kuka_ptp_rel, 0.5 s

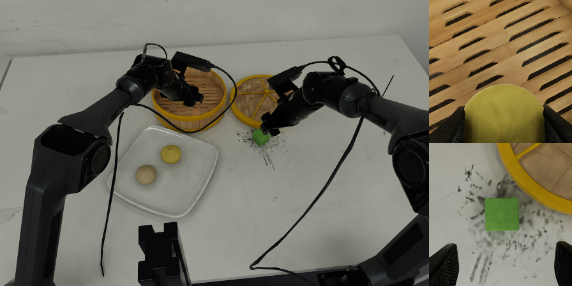R joints 10 95 -63 11 38 -25, 379 -198 108, 38 20 -91, 48 -88 0, 61. L joints -29 134 -117 -3 46 6, 519 20 78, 44 -27 -86, -52 -85 1, 45. Camera -114 4 721, 59 -6 -81, -10 -99 0

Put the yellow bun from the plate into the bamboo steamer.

R: PTP_REL {A1 0.55, A2 4.59, A3 -1.37, A4 0.41, A5 -2.01, A6 -0.46}
R: GRIP(59.8)
L: PTP_REL {A1 0.10, A2 2.85, A3 -0.52, A4 1.07, A5 -3.03, A6 -2.26}
L: GRIP(0.1)
